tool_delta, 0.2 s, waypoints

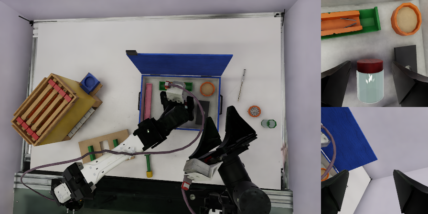R 73 526 -1, -43 8 90, 50 -81 31, 80. L -18 829 59, 35 69 64, 94 -27 -22, 70. Camera 896, -13 99 5, 99 13 0

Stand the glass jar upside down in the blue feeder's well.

L500500500500500500460
